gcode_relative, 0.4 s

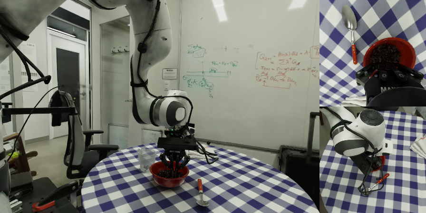R 556 -9 34, 0 0 -100, -53 85 0, 7. Camera 19 -385 374, 76 65 -9, 65 -76 2

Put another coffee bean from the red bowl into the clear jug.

G91 G1 X-1.6 Y5.9 Z49.7 A0.1 B0.3 C-0.1 S0.0
